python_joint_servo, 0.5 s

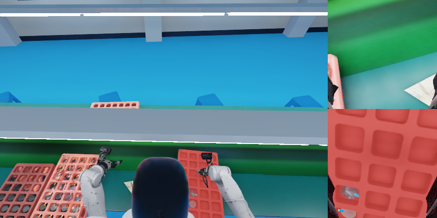R joints -74 -42 81 -121 -44 27 87, 401 -288 201, 40 10 -91, 8 -99 -8, 121. L joints 82 -83 -117 -117 62 -34 -70, 461 355 247, 79 -19 -58, -25 -97 -2, 121. Camera -54 -32 1315, 68 3 -73, 4 -100 -1
right.servo_j([-1.292, -0.729, 1.412, -2.116, -0.766, 0.464, 1.522])
right.gripper.move(0.121)
left.servo_j([1.432, -1.456, -2.040, -2.037, 1.075, -0.585, -1.219])
left.gripper.move(0.121)

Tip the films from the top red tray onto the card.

right.servo_j([-0.819, -0.426, 0.868, -1.886, -0.356, 0.589, 1.529])
